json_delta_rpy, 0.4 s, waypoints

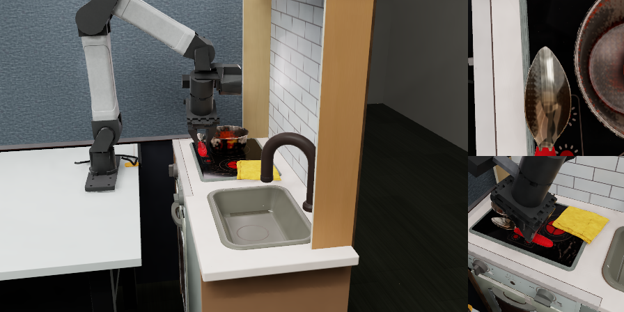R 246 21 50, -1 43 -90, 100 -2 -2, 18. Camera 162 -1214 496, 12 93 -36, 99 -13 0

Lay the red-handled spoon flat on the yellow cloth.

{"arm": {"position": {"x": -6.6, "y": -6.4, "z": 18.6}, "rotation": {"roll": -0.3, "pitch": -0.1, "yaw": 0.9}, "grip": 0.00}}
